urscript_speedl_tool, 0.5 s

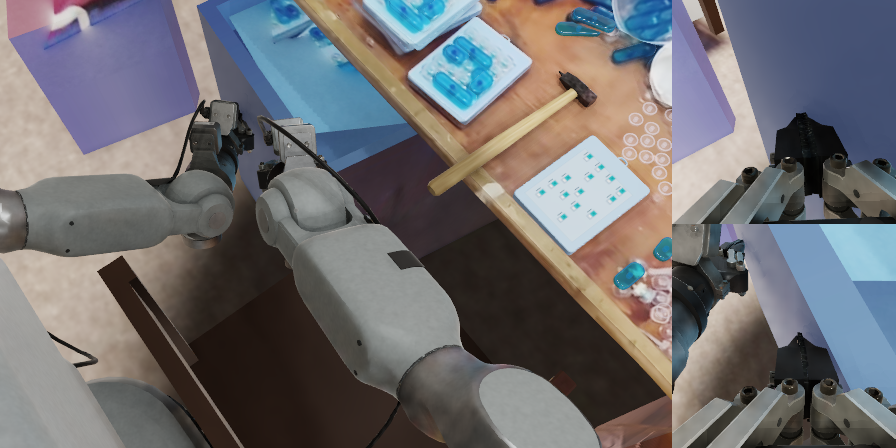R -65 941 509, -9 80 60, 99 0 14, 0. L -172 1084 685, 6 55 83, 100 0 -7, 0. Camera 777, 0 92 40, 100 0 0

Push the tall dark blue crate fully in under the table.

speedl(in_tool([0.002, 0.010, -0.001, 0.00, 0.00, 0.00]), a=5) # right
rq_move(255) # right
speedl(in_tool([0.005, 0.013, -0.003, -0.01, 0.01, 0.00]), a=5) # left
rq_move(255) # left
